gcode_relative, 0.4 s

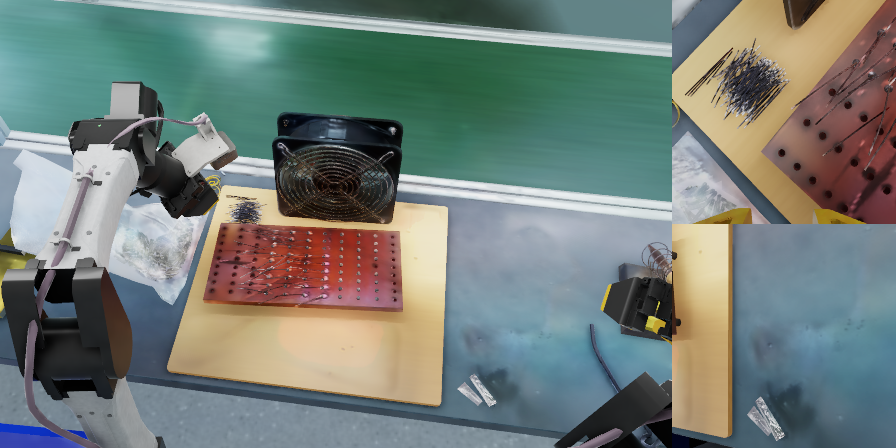R 279 -385 226, 47 46 -76, 0 -86 -52, 94. L 423 235 182, 38 -33 -86, -71 -70 -4, 18. Camera -116 -44 968, 54 7 -84, 13 -99 0

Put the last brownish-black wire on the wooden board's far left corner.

T2 G91 G1 X-0.1 Y-8.6 Z-19.6 A0.0 B-1.0 C-14.1 S18.5
